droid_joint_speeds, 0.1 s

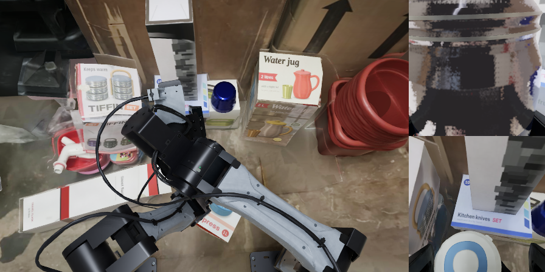R joints 53 96 102 -54 34 30, 334 53 311, 78 11 -61, 15 -99 2, 76. L joints -54 102 41 53 -86 -7, 329 61 182, 85 53 -1, 53 -85 -1, 73. Camera 71 -3 870, 35 -2 -94, -5 -100 0

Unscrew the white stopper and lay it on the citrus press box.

[-0.02, 0.00, -0.06, 0.05, -0.04, 0.01, 0.23, 0.00, 0.00, 0.00, 0.00, 0.00, 0.00, 0.39]
